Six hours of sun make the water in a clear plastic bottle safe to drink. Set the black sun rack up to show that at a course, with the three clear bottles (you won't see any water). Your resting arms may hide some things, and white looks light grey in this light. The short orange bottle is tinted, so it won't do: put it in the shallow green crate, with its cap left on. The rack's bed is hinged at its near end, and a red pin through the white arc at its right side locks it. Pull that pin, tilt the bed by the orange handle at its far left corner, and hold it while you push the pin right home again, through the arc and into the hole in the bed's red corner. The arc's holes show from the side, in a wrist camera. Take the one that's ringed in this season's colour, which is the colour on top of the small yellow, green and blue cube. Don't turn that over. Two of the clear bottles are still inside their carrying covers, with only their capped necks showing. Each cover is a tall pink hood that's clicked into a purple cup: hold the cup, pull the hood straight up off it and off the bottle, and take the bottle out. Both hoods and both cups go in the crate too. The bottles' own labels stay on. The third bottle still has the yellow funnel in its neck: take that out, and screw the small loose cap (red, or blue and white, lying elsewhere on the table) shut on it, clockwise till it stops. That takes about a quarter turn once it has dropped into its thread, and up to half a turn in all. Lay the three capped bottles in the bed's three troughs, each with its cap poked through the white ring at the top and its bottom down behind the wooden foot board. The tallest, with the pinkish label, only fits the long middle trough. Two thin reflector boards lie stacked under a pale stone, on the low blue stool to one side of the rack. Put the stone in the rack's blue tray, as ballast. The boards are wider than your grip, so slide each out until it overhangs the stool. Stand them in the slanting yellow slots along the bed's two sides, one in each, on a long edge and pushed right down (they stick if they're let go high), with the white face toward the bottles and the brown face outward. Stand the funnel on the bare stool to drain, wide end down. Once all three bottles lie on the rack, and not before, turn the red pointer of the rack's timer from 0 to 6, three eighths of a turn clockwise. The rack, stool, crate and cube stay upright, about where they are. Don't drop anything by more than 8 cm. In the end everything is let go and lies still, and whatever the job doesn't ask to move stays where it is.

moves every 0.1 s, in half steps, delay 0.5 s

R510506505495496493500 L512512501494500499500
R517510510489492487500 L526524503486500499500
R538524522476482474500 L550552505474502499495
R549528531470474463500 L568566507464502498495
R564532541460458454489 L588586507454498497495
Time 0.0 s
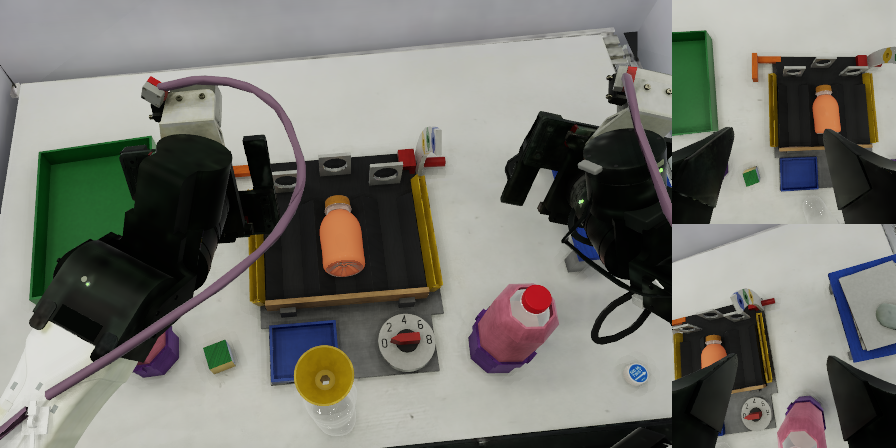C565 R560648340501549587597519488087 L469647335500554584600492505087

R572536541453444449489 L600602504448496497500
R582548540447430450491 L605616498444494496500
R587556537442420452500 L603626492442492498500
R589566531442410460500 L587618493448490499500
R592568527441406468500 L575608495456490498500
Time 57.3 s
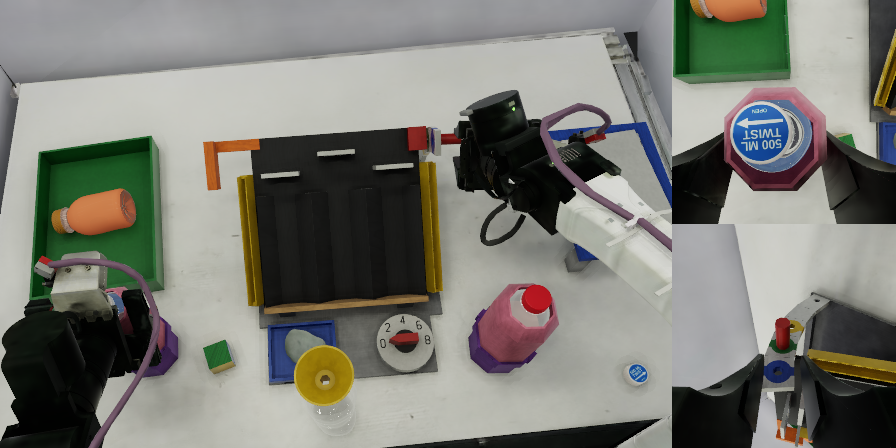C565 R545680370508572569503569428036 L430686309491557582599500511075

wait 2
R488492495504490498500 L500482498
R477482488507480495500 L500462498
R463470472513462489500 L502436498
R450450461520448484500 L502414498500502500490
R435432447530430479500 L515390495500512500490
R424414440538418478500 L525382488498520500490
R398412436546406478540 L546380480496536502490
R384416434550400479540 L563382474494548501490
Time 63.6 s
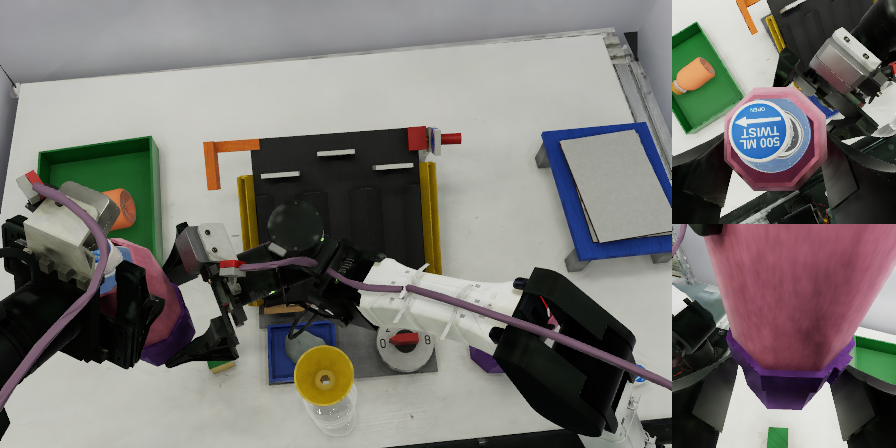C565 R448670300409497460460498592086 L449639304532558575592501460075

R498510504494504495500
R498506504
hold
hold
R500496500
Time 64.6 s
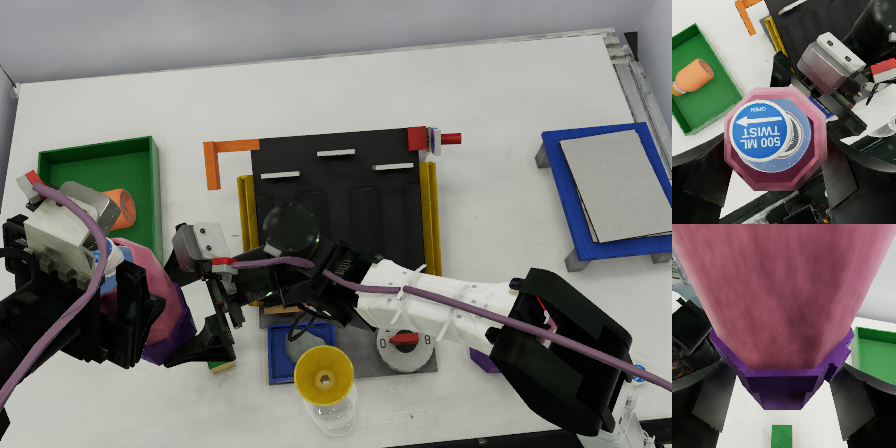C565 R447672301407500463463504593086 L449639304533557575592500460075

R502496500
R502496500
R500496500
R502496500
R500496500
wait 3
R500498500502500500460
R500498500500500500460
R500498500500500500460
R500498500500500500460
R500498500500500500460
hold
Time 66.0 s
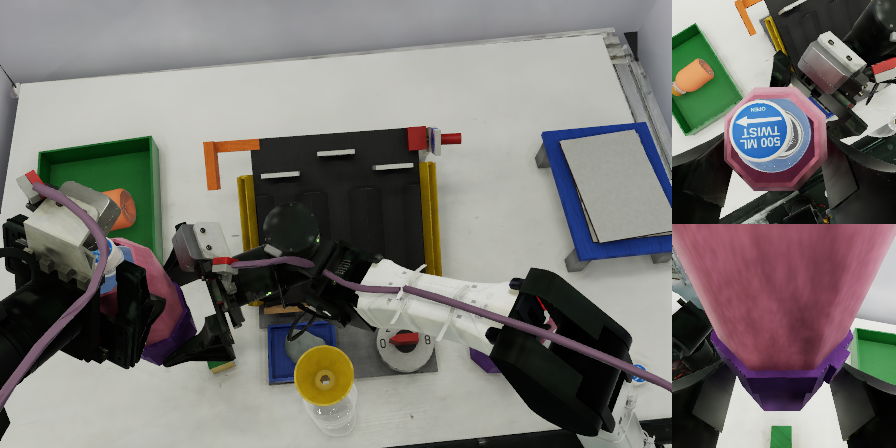C565 R447671301407499463463503593075 L449639304533557575592500460075

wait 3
R502510498498500496490 L500492504502500500490
R504520498497500494490 L499486506506500499490
R504524498497500492490 L499484506508500499490
R504530498495500489490 L500482504508500499490
R504532498495500489490 L501482506508502499490
R504534498493500487490 L501482508508502499490
R504534498493500487490 L501480508508502499490
R504534498493500487490 L503480506508502499490
R504534498495500489490 L503480506508502499490
R504532498495500489490 L503478506510502499490
R502532498495500489490 L501480506510502499490
R502530498495500489490 L501480506510502499490
R502528498495500491490 L501480506510502499490
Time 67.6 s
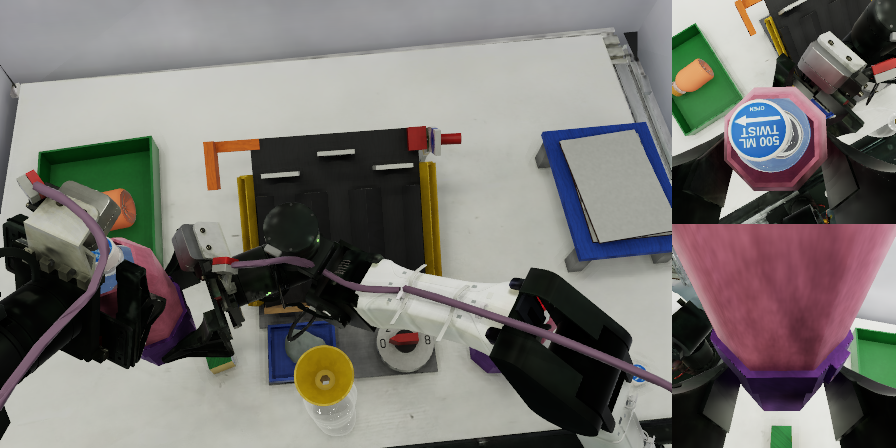C565 R447672301407499463463503593075 L449639304533558575592500460075

R502528498495500491490 L503480506510502499490
R502522498497500494490 L503480506508502499490
R502518498 L504482504508502499490
R500504496 L502490500
R500484496505498509490 L497514492494498501490
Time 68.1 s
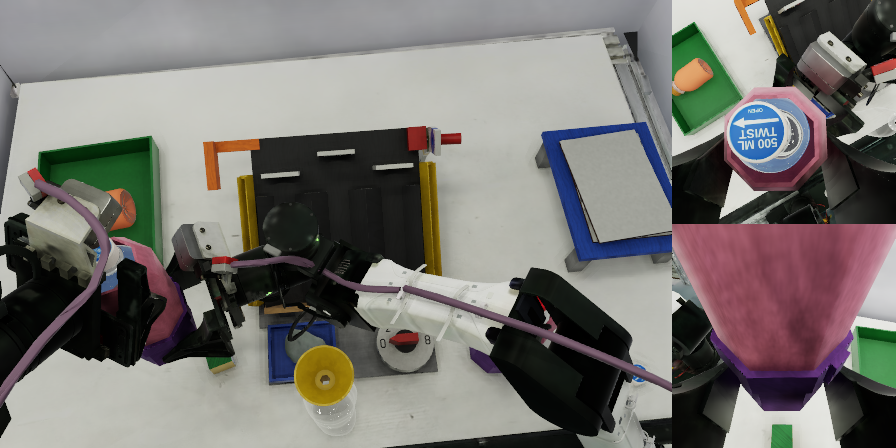C565 R447673301407501463463505593075 L449640305533558575592500460075

R498474498507498511490 L493526489488496503490
R498474498507498511490 L493526491486494503490
R498474498505498511490 L493526491486494503490
R498476498505498509490 L493524491488494503490
R500480498503498506490 L493518491490496501490
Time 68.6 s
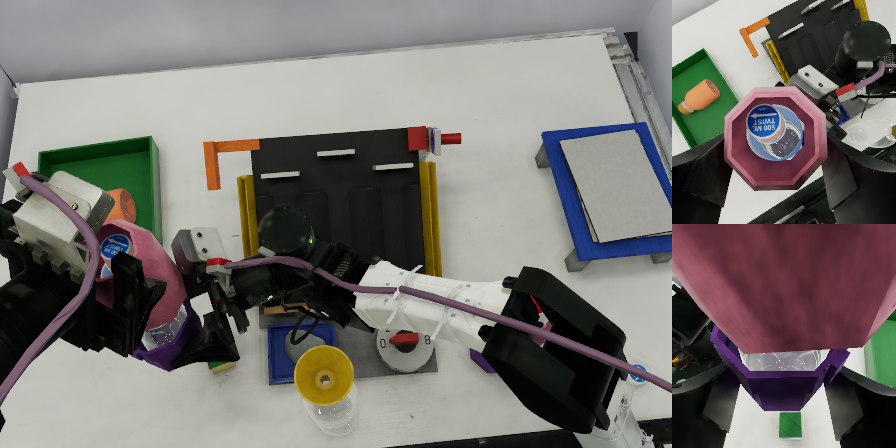C565 R448679301407506463464512592075 L451634307536550579590503457075

R500486498 L497512494494498499490
R500488498 L498510498
R500490500 L500504500
R500490500
R500492500 L500504502
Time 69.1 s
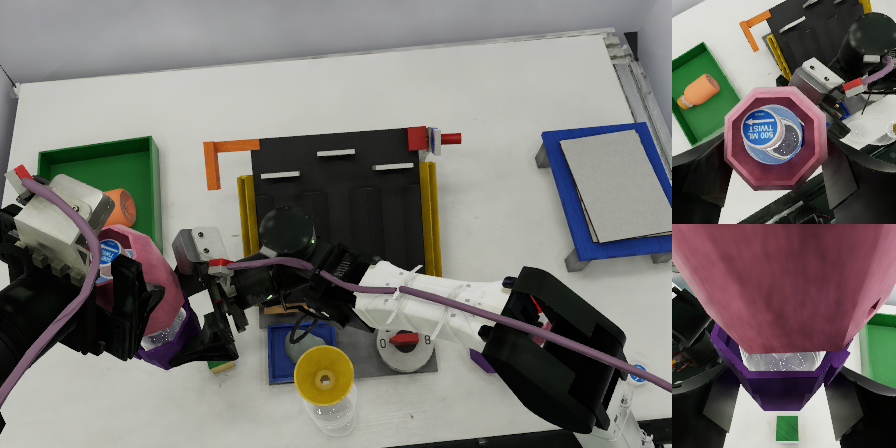C565 R447677301407504462463509592075 L450636306534553578591503459075

R500492500
R500492500
R500492500
R500492500
R500492500
R500492500
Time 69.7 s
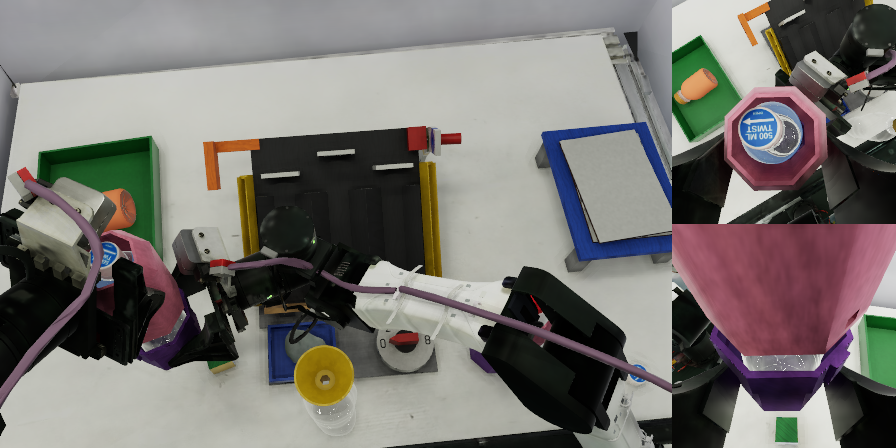C565 R447677301408503462462508592075 L450636305534554577591502459075

R500492500 L502496502
R498496502503502506490 L500494500496500500490
R498502504507502511490 L496490498492498501490
R496512504507502513490 L495480493492496501490
R498528502507502511490 L493470491492496501490
R498554502503502506490 L495466489496496502490
R498576502 L495464489
R498592502 L497464490
R496608502497502494490 L497458488
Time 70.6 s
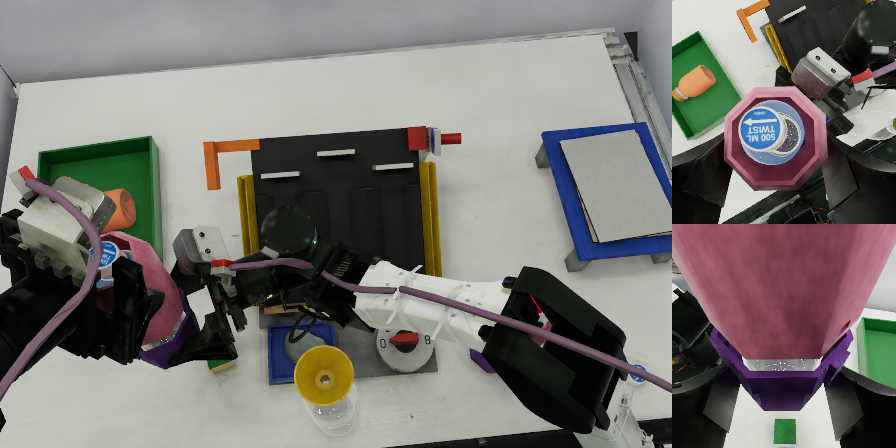C565 R447676301407501462462506592075 L450637305534556576591501459075

R498612500495502489490 L499458490
R498606498495500489490 L499462490
R500590498495500491490 L499466490
R500582500497502494490 L497468490
R500572500497502494490 L497468490
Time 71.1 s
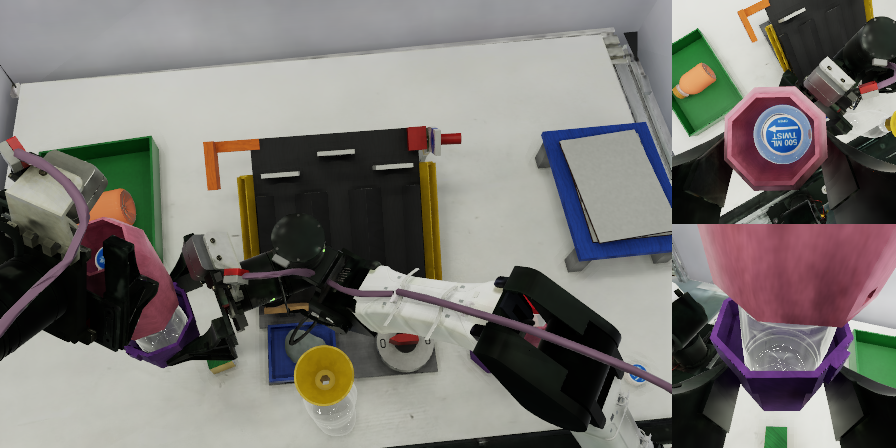C565 R447677301408496462462499593075 L449632306534558574591499459075

R502566500497502492490 L497470488500498502490
R500562498495502491490 L497472488
R502560498495502491490 L497472488
R502560498495502491490 L499472490
R502562500495502491490 L499472490
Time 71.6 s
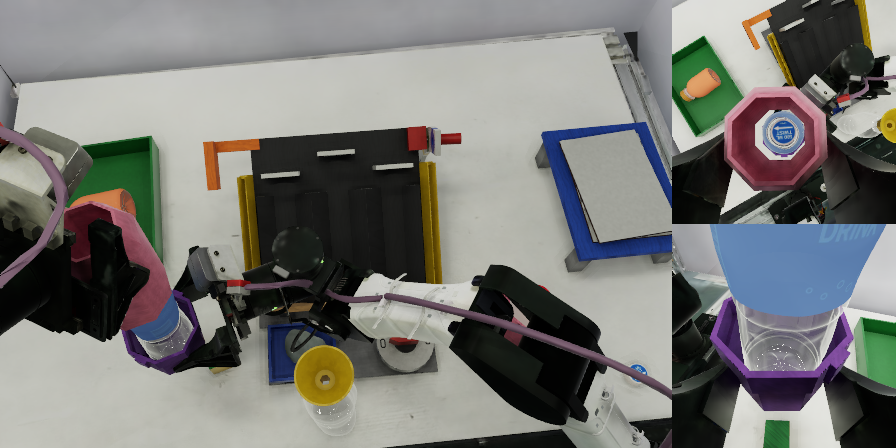C565 R447685301408497462462500592075 L449625307534558575591499459075

R500558500495502489490 L499474490
R500540502497502494490 L497470492
R500512502 L492470501500496502490
R498494502 L485470511500492502490
R498490504 L470480535502488502490
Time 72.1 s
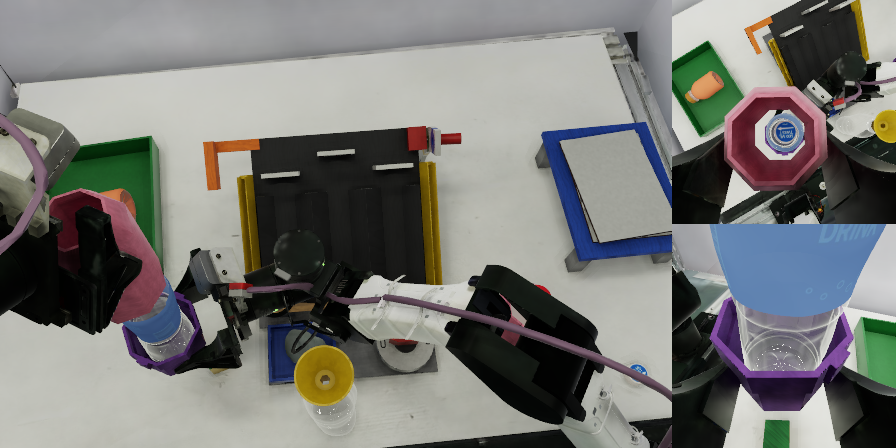C565 R447686300408497462462500592075 L449619307534557575591500459075

R498492504 L460484554504484504490
R500492502 L446506575502480504490
R500492502 L439516590502480504490
R500492502 L421530609502476504490
R500494500 L409540626502474504490
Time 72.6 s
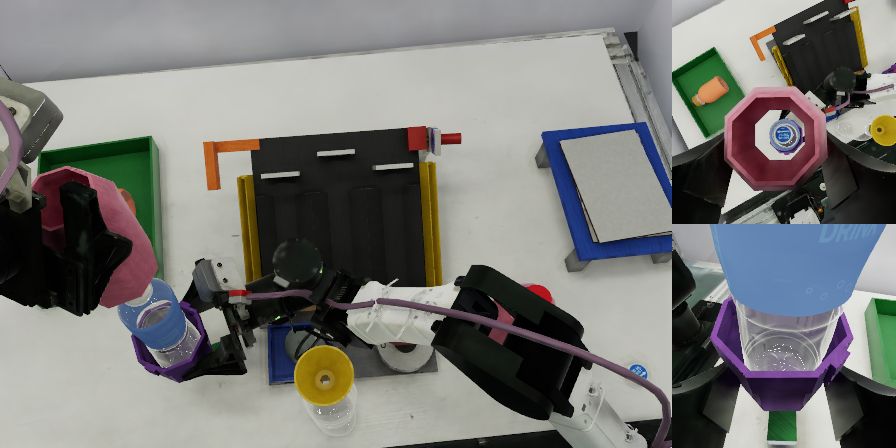C565 R447694300407500462462504592075 L448613309533556576592500460075

R500494500 L402556635502474502490
R500494500 L400566639504474502490
R500494500 L400572633508474505490
R500494500 L401570631512474505490
R500494500 L399572627515474508490
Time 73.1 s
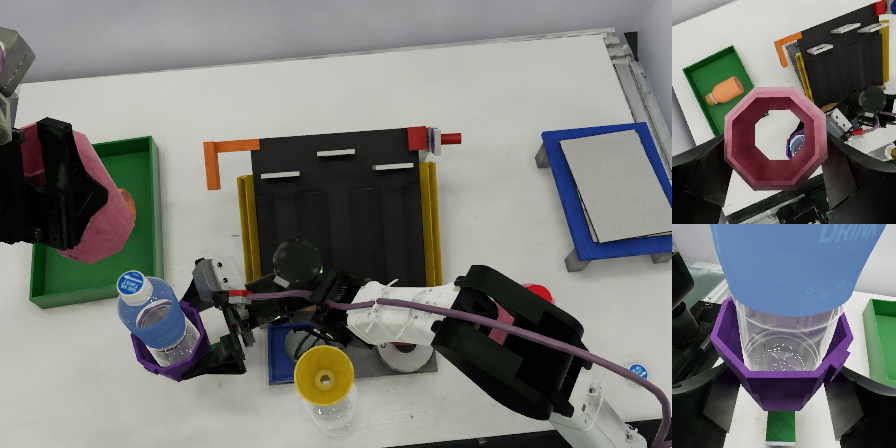C565 R447693300407500463463503593075 L438618324524559577596498471075

R500494500 L397574626515474508490
R500494500 L395582622515472508490
R500494500 L398586620515472508490
R500494500 L398596613515472510490
R500494500 L401598609517472510490
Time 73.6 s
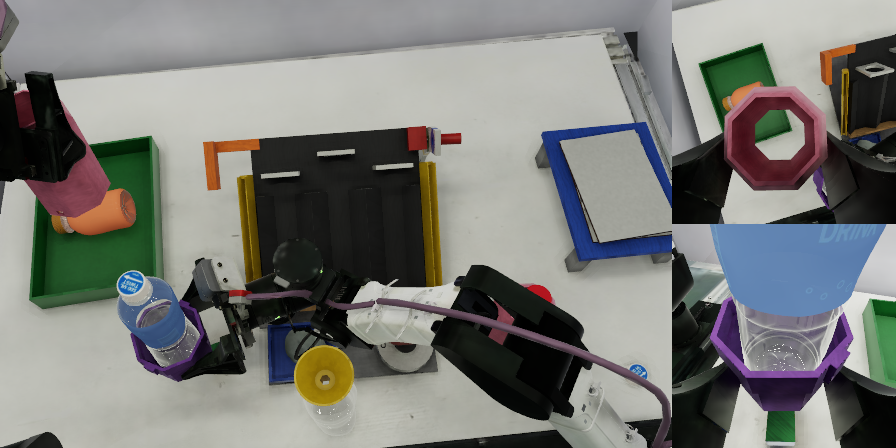C565 R447693300407500463463503593075 L420639348514564576599496486075

R500494500 L406600601519472510490
R500496500 L408598595519474510490
R500496500 L422582579519476510490
R500496500 L435568566519480510490
R500496500 L453542548517484510490
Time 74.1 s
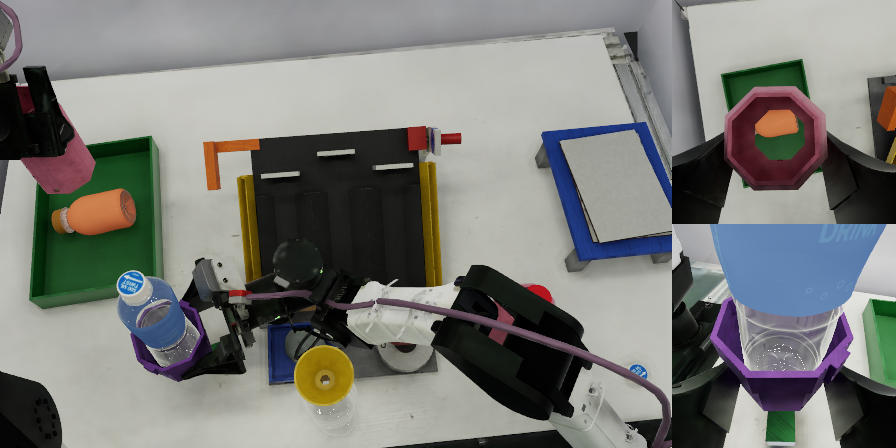C565 R447693300407500463463503593075 L405660366504564577600496498075

R500496500 L466522537515488510490
R500496500 L475506528513490507490
R500496500 L480502520511492507490
R500496500 L485500513510494505490
R500496500 L485500511506494505490
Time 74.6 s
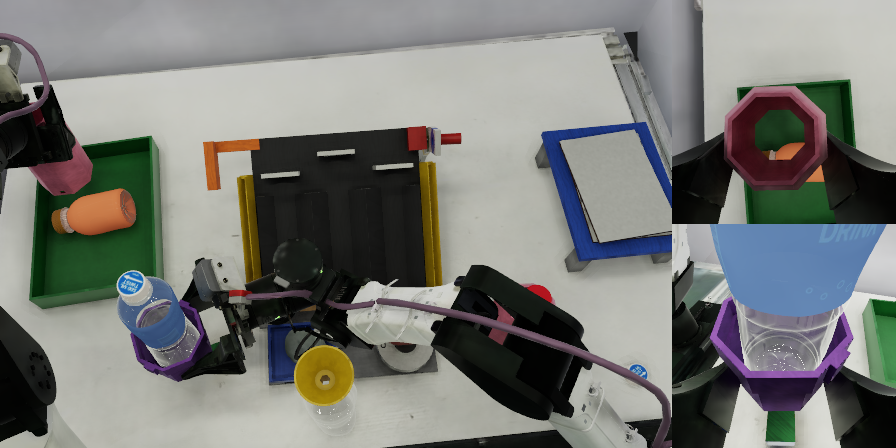C565 R447693300407500463463503593075 L392685378494562578600498509075

R500496500 L487498509504494504490
R500496500 L487494509504494504490
R500496500 L487492507504494504490
R500496500 L487492507504494504490
R500496500 L489492507504494502490
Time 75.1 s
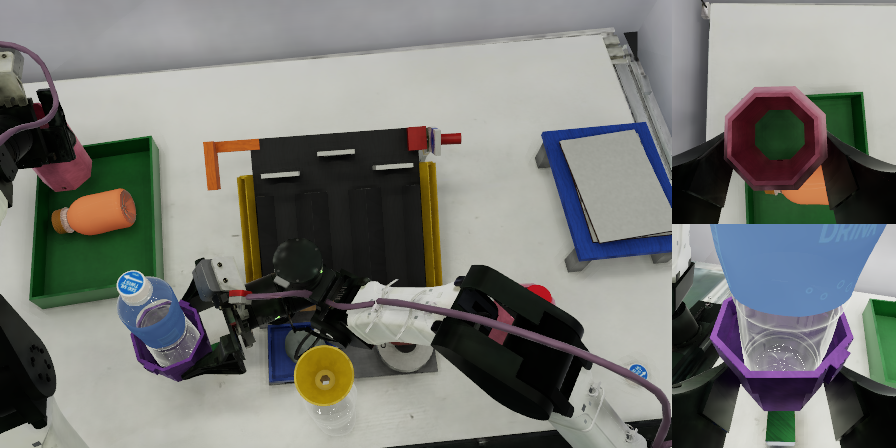C565 R447693300407500463463503593075 L390688381492558581599500510075

L491494505
L496496504
L498496504
L500496502
L500496502
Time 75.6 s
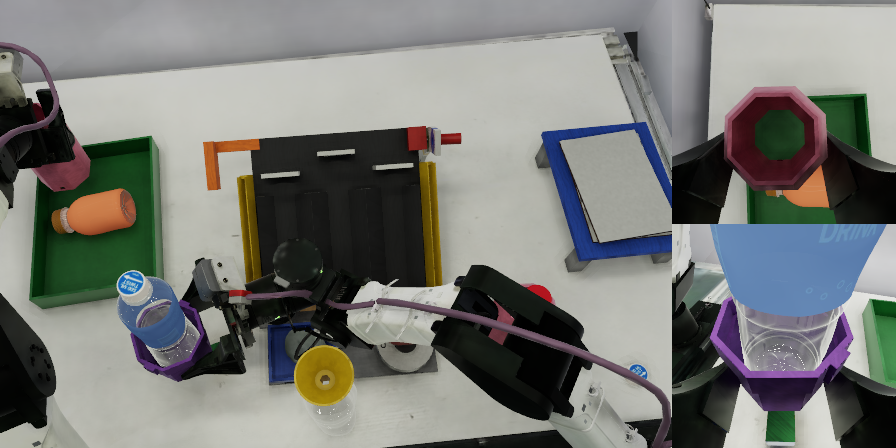C565 R447693300407500463463503593075 L389688381490557581599501512075

L502494502
L502496502
L502496502
L502496502
L500496502
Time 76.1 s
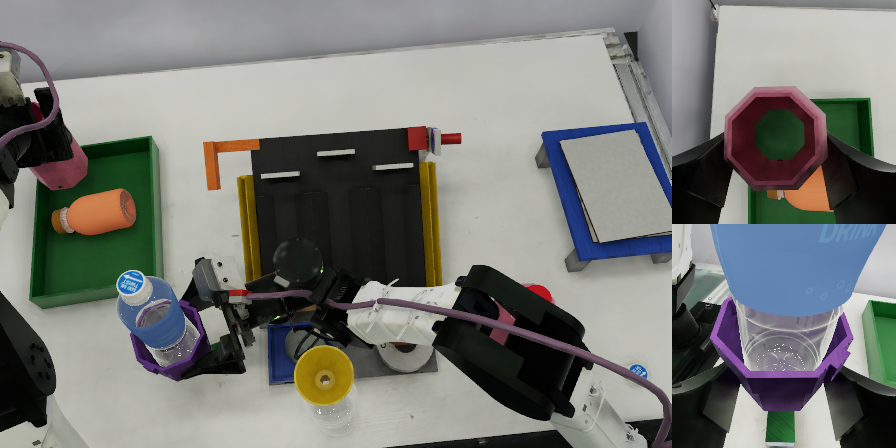C565 R447693300407499463463503593075 L389688382488557581599501514075

L500496502
L502496502
L502496500
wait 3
L502504500
L504510500502502500490
L504510500
L504518498
L507528495500502498490
L509534493
L509538491
L507536491
L507536493500502496490
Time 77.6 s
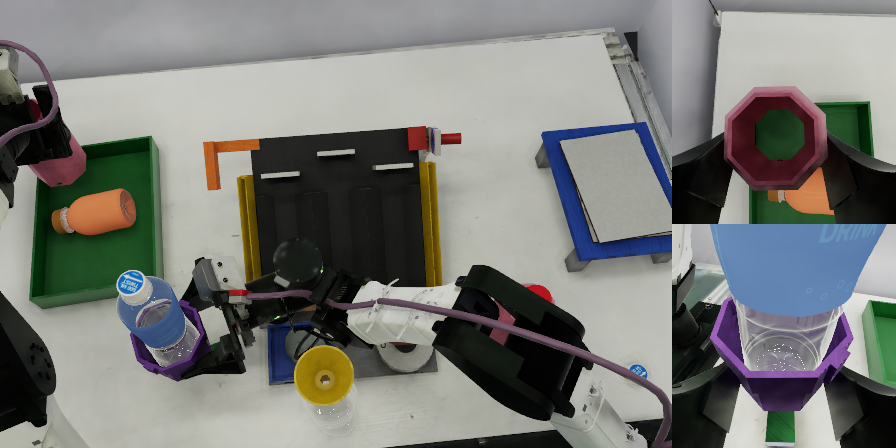C565 R447693300407499463463503593075 L388687383488555583599501514075

L507538491
L507540491
L505536490
L503536490
L503538490
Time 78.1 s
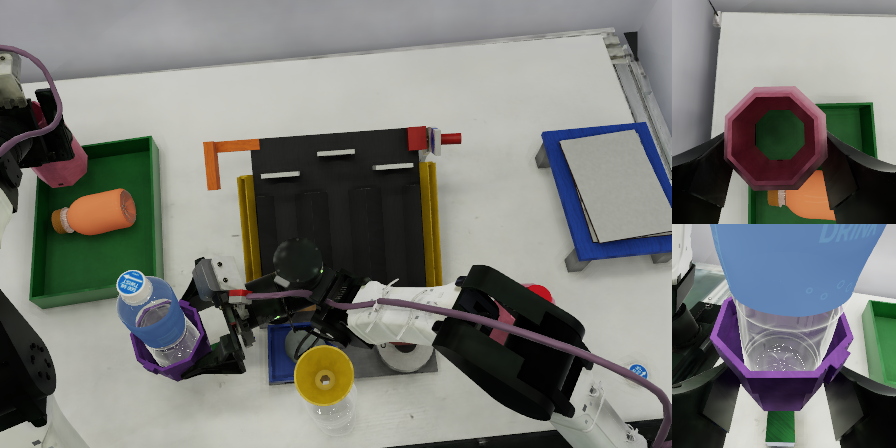C565 R447693300407499463463503593075 L388689383487554583599502514075

L503540490
L503544488498502496490
L503546488
L503544488
L503540488
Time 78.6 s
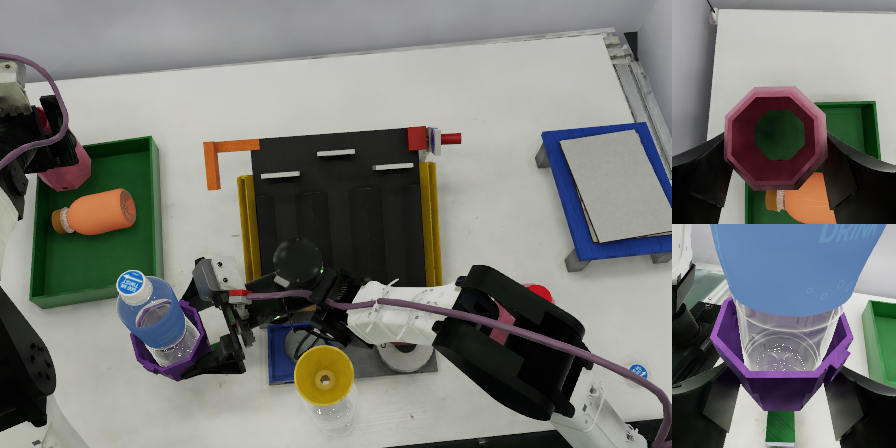C565 R447693300407499463463503593075 L388692383488553584599501514075

L503538490498500496490
L505536488
L505532488
L503530488
L503528488
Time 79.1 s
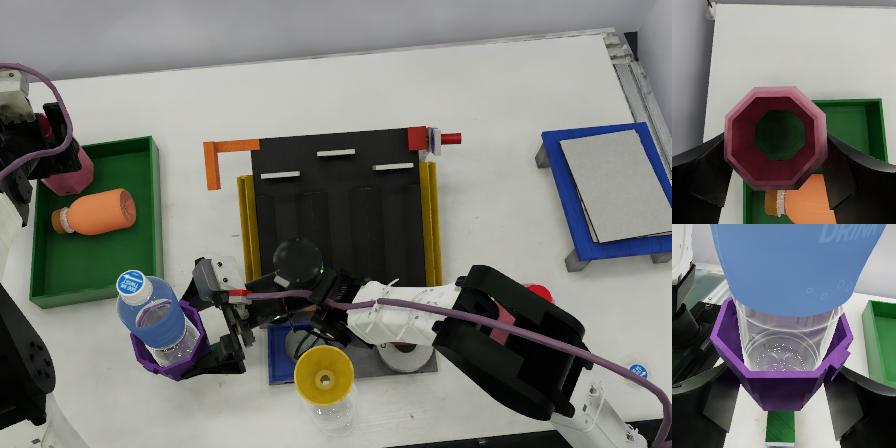C565 R447693300407499463463503593075 L388695382488552584599501514075

L503528488
L505528488
L505526488
L505516492
L502506498
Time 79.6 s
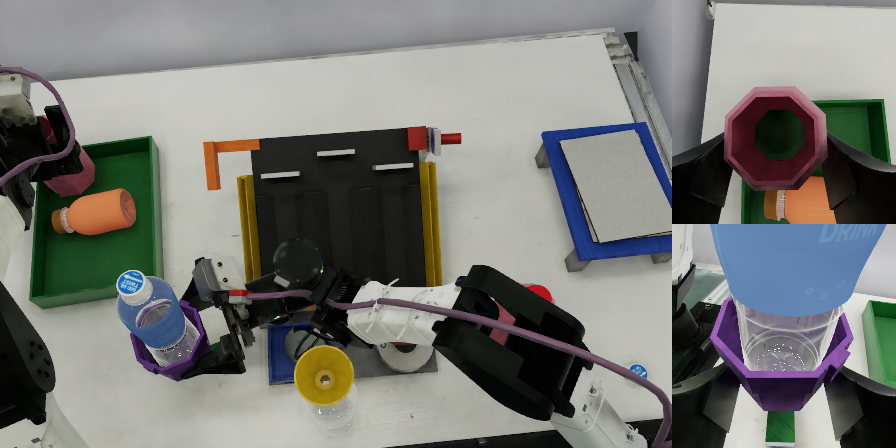C565 R447693300407499463463503593075 L388696382488551585599501514075

hold
hold
hold
hold
hold
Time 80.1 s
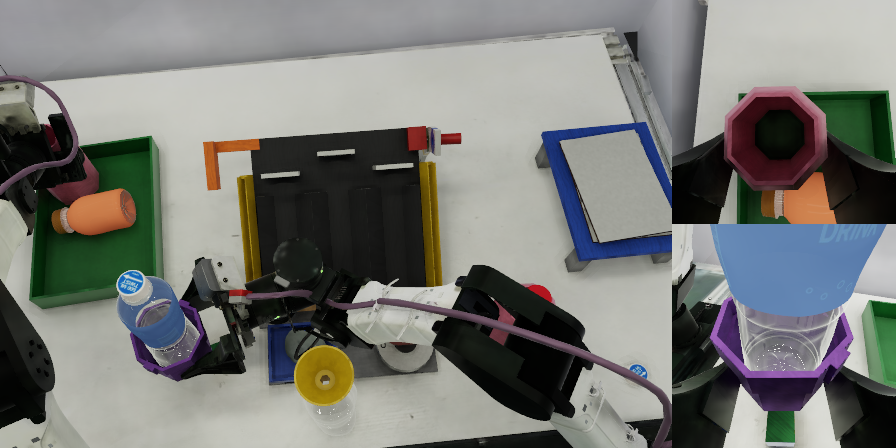C565 R447693300407499463463503593075 L389700381489554584599499514075

R510492517502498500490 L500498500502500500514
R521484534504496500490 L498498500502500500512
R540478558 L500498500500500500512
R558472582504498498490
R566464589 L504492482
R564462581504502500490 L507482467498500502500
R549472551 L509472449
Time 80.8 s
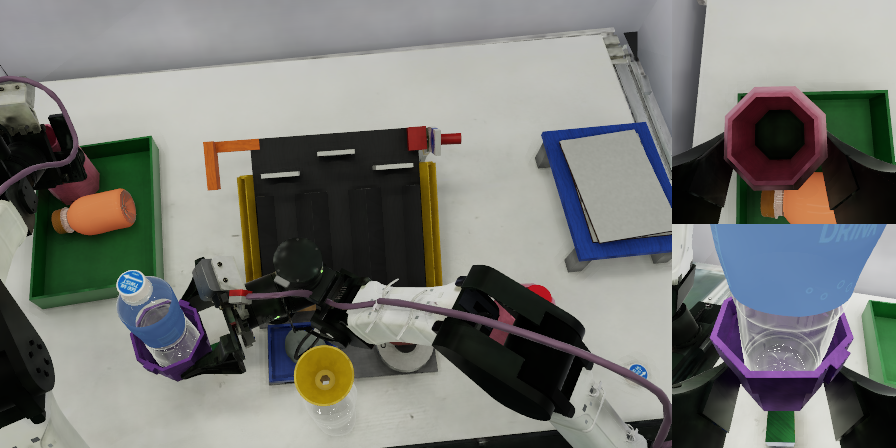C565 R447693300407500462462503592075 L389700381489553584599499514084

R535482532 L510450437
R524496516 L511420433506502505500
R519500512498496496490 L513410429508504505500
R513500509 L533412411510512499500
R513498511 L553420393511520495500
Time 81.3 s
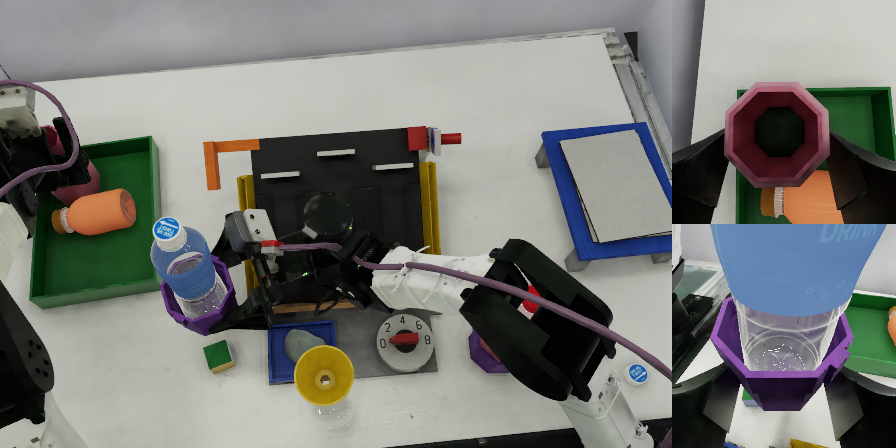C565 R457688315406500465465501594075 L389702379489555583599498514086

R511496509 L579424375515530489500
R509496507 L595416369521538488500
R509494507 L612416368529546487500
R509496509 L621420369533552487500
R509496507 L631430372534556485500
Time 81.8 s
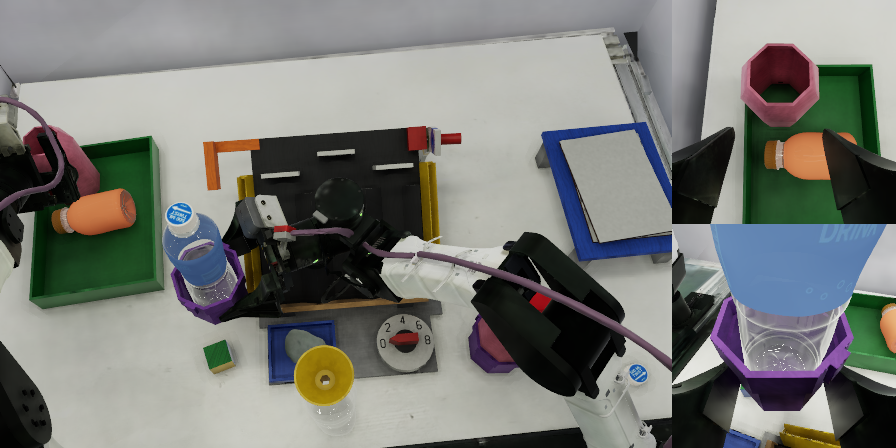C565 R459687317407500464464501593075 L391692366490552585599497514086

R505496507 L637434373536558485500
L641436375537558490500
L645440374539560492500
L644448386537558496500
L641454397532558499500
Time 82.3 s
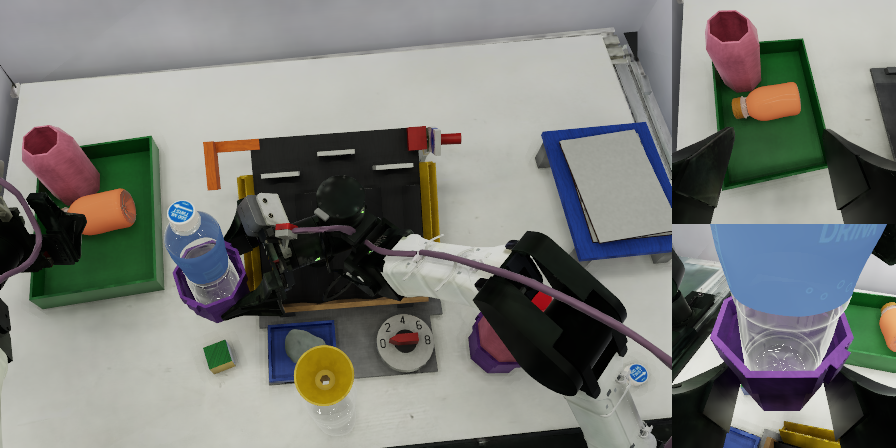C565 R460686318407500464464501593075 L406677340510537592599487495086

L631464418526552501500
L619472435520548500500
L598482462512536499500
L582490484506528497500
L558498502502516496500
